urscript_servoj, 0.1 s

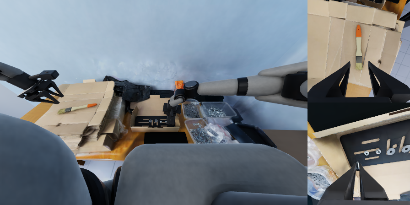R joints -68 41 -84 -108 -29 -14 -67, 392 -46 41, -1 -2 -100, 21 98 -2, 8. L joints -82 85 -83 -62 32 -21 -83, 367 524 231, 11 -35 -93, -96 -29 0, 47. Torso joints 619. Base. Camera 63 61 515, 70 0 -72, 0 -100 0
servoj([-1.1939, 0.7200, -1.4690, -1.8933, -0.5118, -0.2367, -1.1778]) # right
rq_move(231) # right
servoj([-1.4379, 1.4811, -1.4469, -1.0814, 0.5670, -0.3678, -1.4480]) # left
rq_move(122) # left
set_torso([0.619])
set_base([0.000, 0.000, 0.0000])

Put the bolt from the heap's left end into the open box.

servoj([-1.1707, 0.7024, -1.4758, -1.8741, -0.5364, -0.2345, -1.1626]) # right
rq_move(255) # right
rq_move(119) # left
set_base([0.000, 0.000, -0.0001])
